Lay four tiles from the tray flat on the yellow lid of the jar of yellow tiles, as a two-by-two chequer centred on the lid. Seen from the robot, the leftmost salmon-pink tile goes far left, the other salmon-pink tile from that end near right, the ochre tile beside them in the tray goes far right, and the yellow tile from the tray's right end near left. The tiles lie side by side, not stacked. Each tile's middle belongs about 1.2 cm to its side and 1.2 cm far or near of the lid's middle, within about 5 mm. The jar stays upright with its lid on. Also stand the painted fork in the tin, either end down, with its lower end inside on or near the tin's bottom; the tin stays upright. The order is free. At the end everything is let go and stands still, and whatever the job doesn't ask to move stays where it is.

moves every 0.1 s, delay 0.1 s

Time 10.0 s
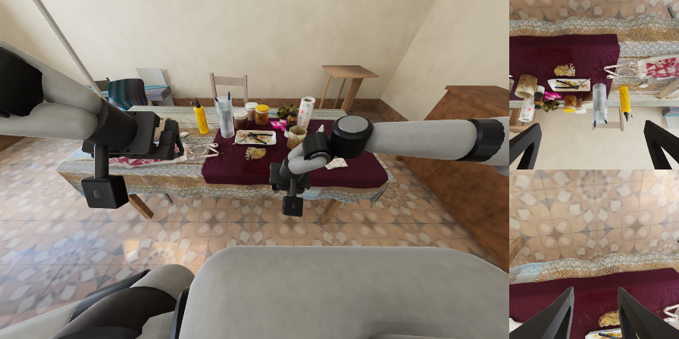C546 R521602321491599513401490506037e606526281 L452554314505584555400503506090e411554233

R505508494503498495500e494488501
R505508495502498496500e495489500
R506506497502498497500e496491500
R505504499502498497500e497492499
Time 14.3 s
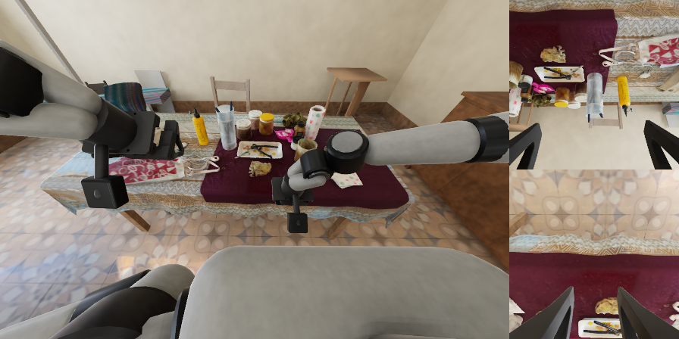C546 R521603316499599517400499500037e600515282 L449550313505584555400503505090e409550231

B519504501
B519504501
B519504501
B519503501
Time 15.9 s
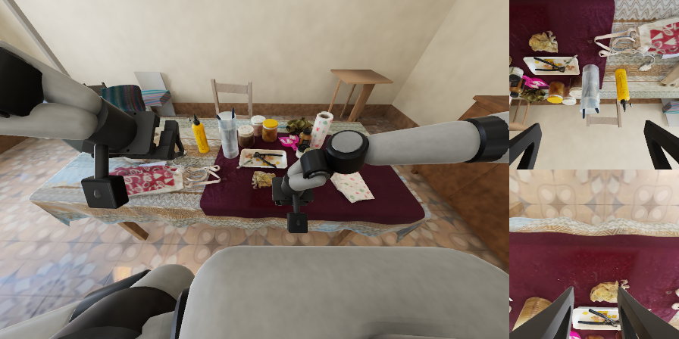C546 R522608318499599517400499501037e600520283 L450554315505584555400503506090e408554234

B520503501
B519504501
B519504501
B519504501
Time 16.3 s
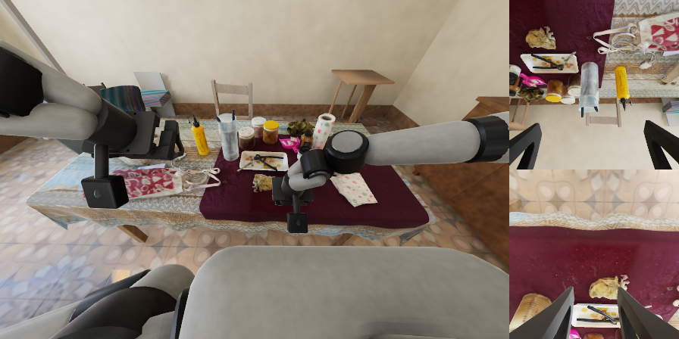C546 R526612316499599517400499501037e604524281 L453558314505584555400503506090e412558233

B519504501
B519504501
B519504500
B519504501
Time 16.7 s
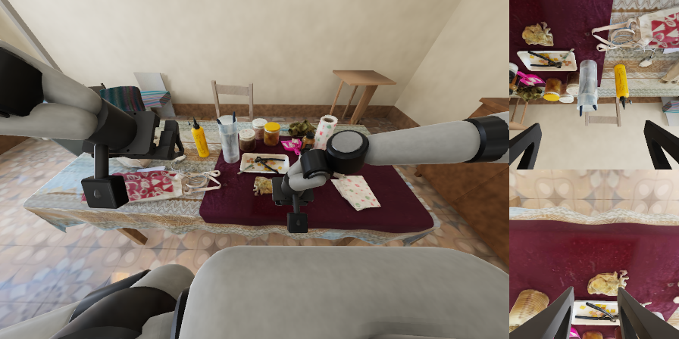C546 R528606318499599517400499500037e607518284 L456552315505584555400503505090e415552234

B519504501
B519504501
B519503501
B519503501
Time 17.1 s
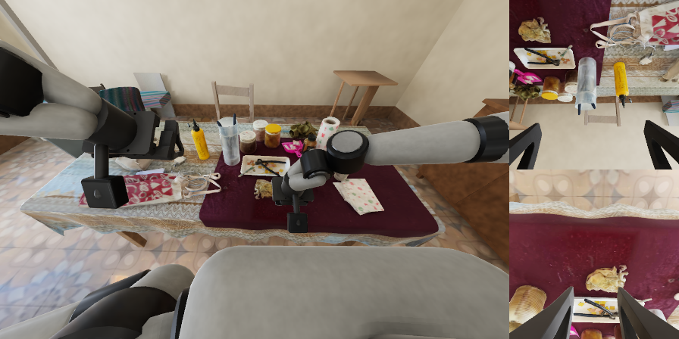C546 R522607319499599517400499501037e600519284 L450553316505584555400503506090e409553235

B520503500
B520504500
B520504501
B519504501
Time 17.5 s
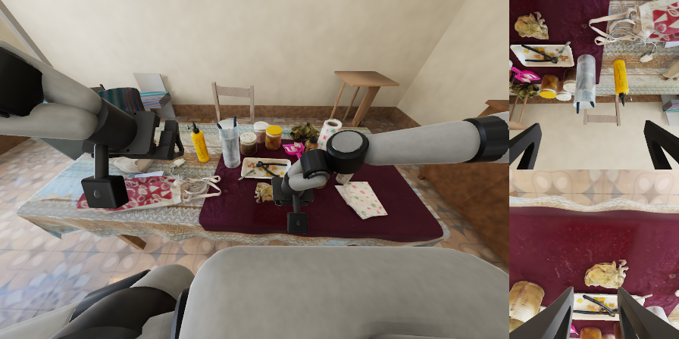C546 R522610322499599517400499500037e601522287 L450556320505584555400503506090e409556238

B519504501
B519504501
B519504501
B519504501
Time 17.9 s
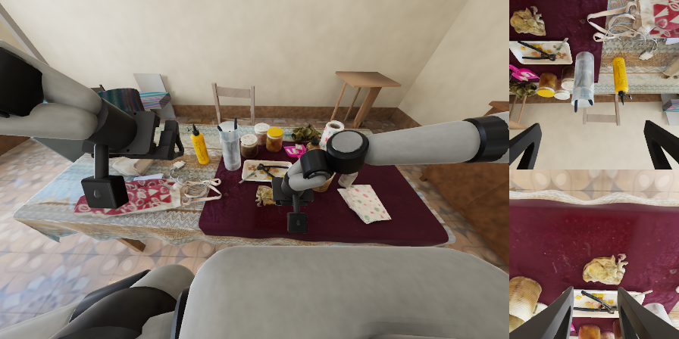C546 R525609321499599517400499502037e603521286 L453556320506584554400503507090e410556239

B519504500
B519503501
B519503501
B519503501
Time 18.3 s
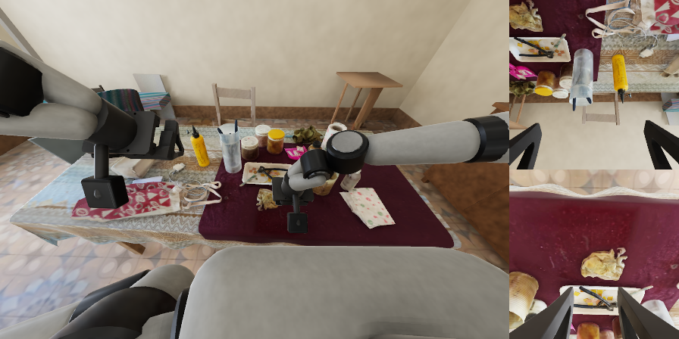C546 R523603315499599517400499501037e601515279 L451549312505584555400503506090e409550231

B519504501
B519504501
B519504501
B520504500
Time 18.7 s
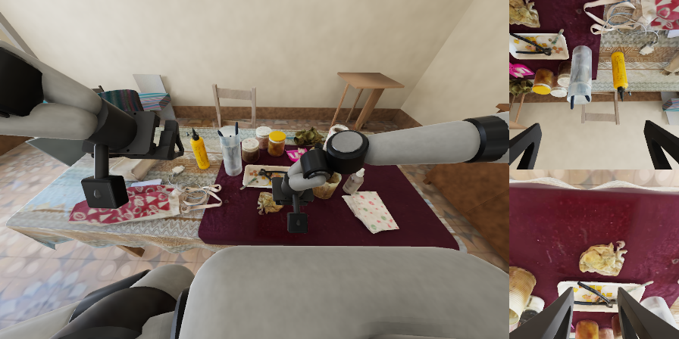C547 R527610313499599517400499501037e605522278 L454556311506584555400503506090e413556230

B520504500
B520504501
B519504501
B519504501
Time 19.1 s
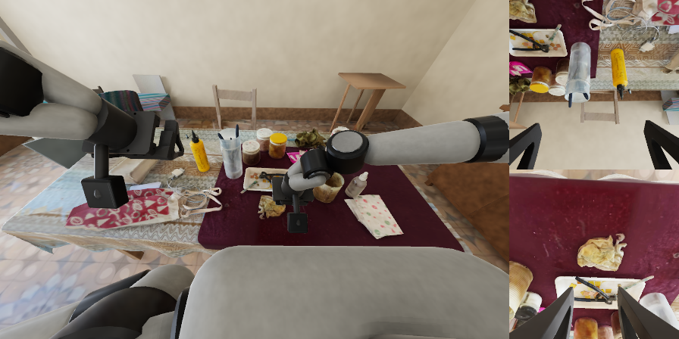C546 R524607317499599517400499501037e602519282 L452554315505584555400503506090e410554234

B519504501
B519503501
B519503501
B519503501
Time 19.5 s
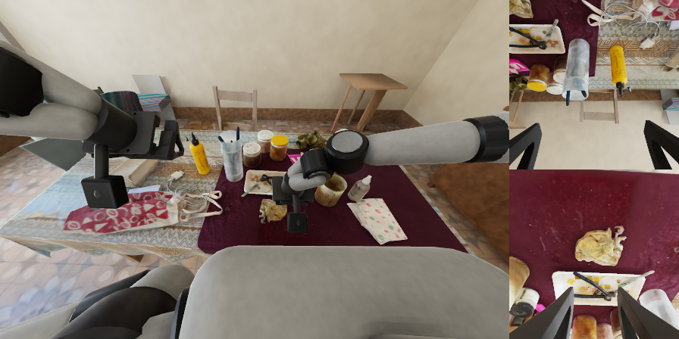C546 R524608319499599517400499501037e603519283 L452554316506584555400503506090e411554236

B519504501
B519504501
B519504501
B520504500
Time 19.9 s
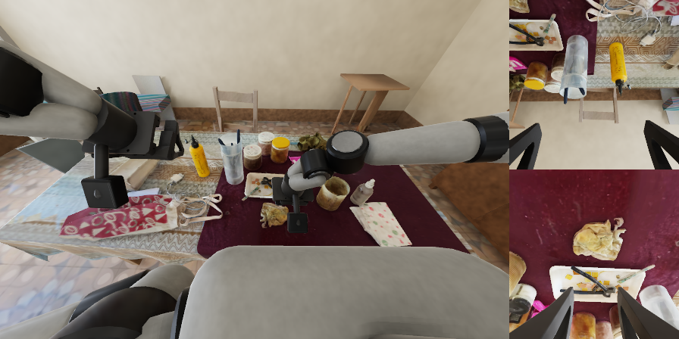C547 R525608318499599517400499500037e604519283 L453554315505584555400503505090e412554234

B520504501
B520504501
B519504501
B519504501
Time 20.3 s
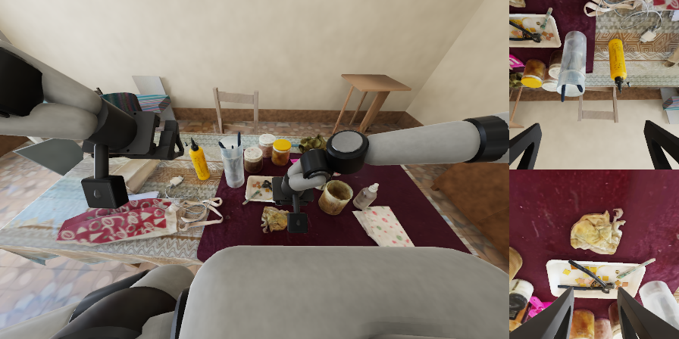C546 R521607316499599517400499501037e600519281 L449553314505584555400503506090e408553233

B519503500
B519503501
B519503501
B519504501
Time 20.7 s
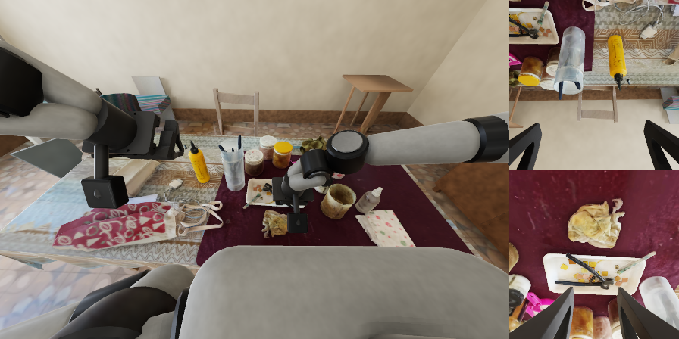C546 R524607318499599517400499500037e602519283 L452553315505584555400503505090e411553234

B519504501
B519504501
B519504501
B519504501
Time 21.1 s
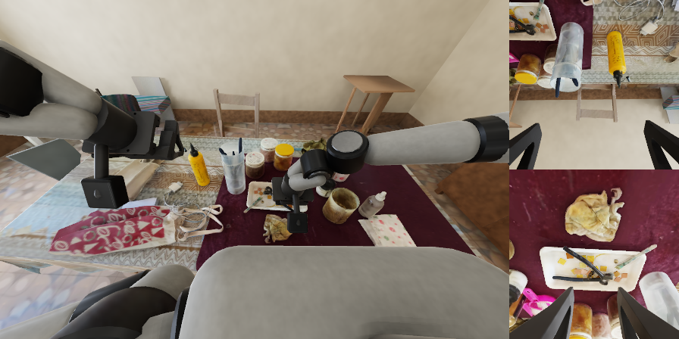C546 R524606318499599517400499500037e602518283 L452552315505584555400503506090e411553234

B519504500
B520504501
B520504501
B520504501
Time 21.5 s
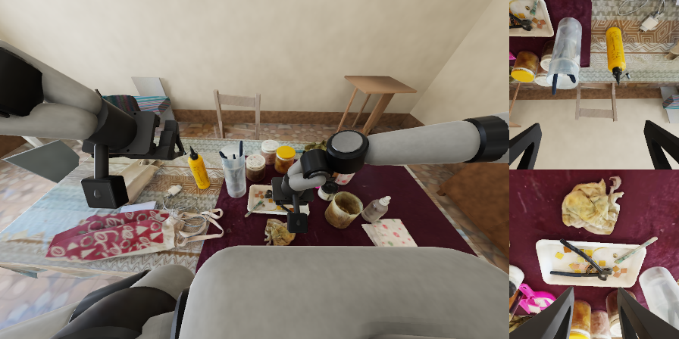C546 R524607318499599517400499502037e602519282 L452553316506584554400503507090e410554236

B514503500
B509502500
hold
hold
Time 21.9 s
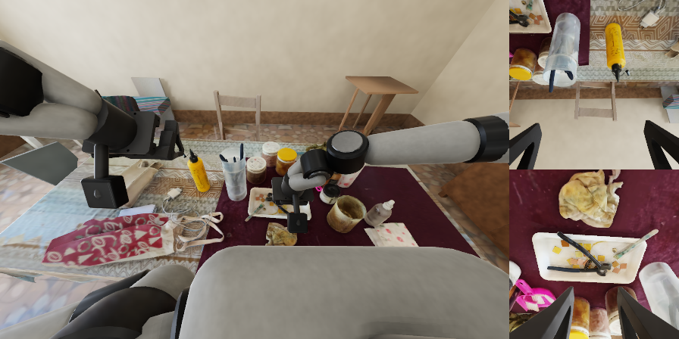C545 R523608319499599517400499501037e601520284 L451554317506584555400503506090e409554236

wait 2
R492507502501504499500
R484516505501509499500
R477524503500511499500
R475528502500513499500
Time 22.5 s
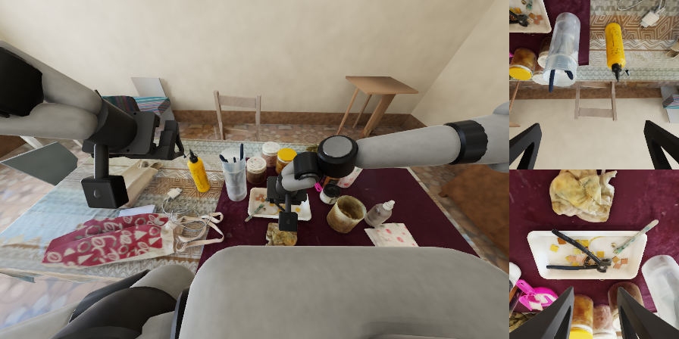C545 R519611322502598520401500510037e598523288 L451554317506584555400503506090e409554236

R476525502500511499500
R476525501500511500500
R475526503501513500500
R477525501500511499500
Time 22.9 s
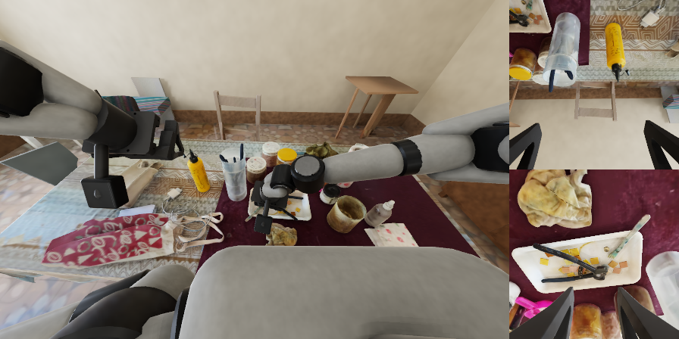C545 R511619324505598521403500526037e591533296 L451554317506584555400503506090e409554236

R475524500500511499500
R475524502501512500500
R476523500500510500500
R485515497499506500500
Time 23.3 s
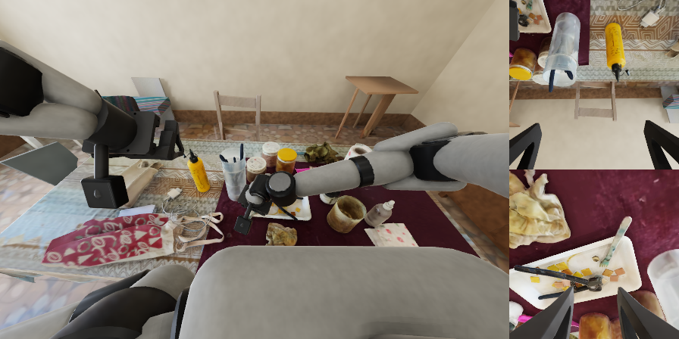C545 R502630327510597521411500545037e579546303 L451554317506584555400503506090e409554236

R488511499500505500500
R489511501500506499500e482508505
R489512500499506499500e481508504
R489509498499504500500
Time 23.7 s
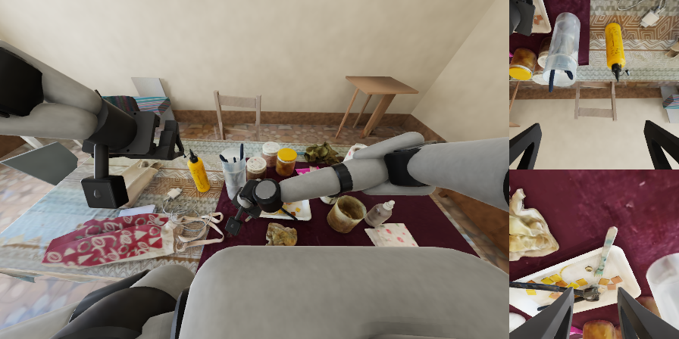C545 R497635328513597521415500552037e572552305 L451554317506584555400503506090e409554236

R492507498500503500500
R494507498500503500500
R495506498499503500500
R495506499499503499500
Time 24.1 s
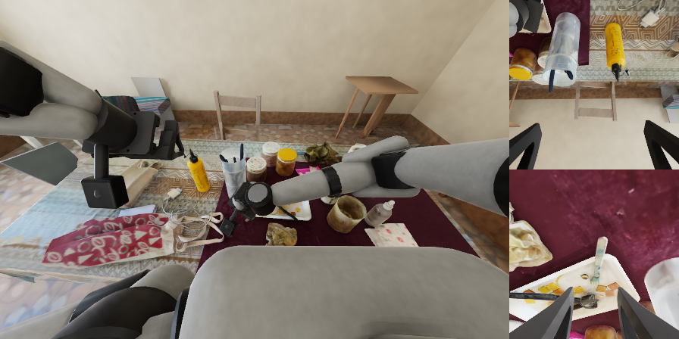C545 R494638328513597521417499556037e568554305 L451554317506584555400503506090e409554236

R496505499500503499500
R495504499500503500500
R497503498
R499503498e495496502
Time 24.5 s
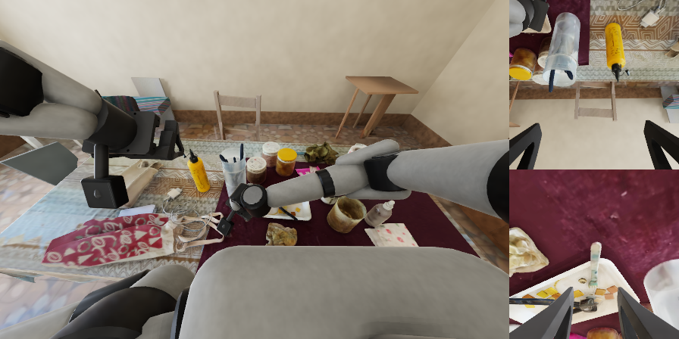C545 R492640329514597520419499559037e566556305 L451554317506584555400503506090e409554236

Re496495502
hold
R500498501
R500498501
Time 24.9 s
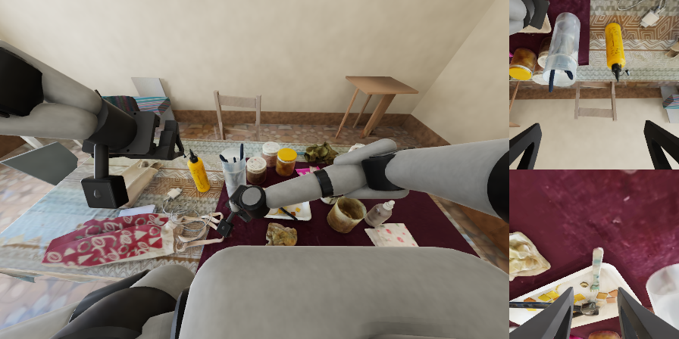C545 R492641328515597520420500559037e564556306 L451554317506584555400503506090e409554236

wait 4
R499504500503500498500
R498509499506500495500
R497516497510500492500
R496518497513501491500
R495513495508500494500
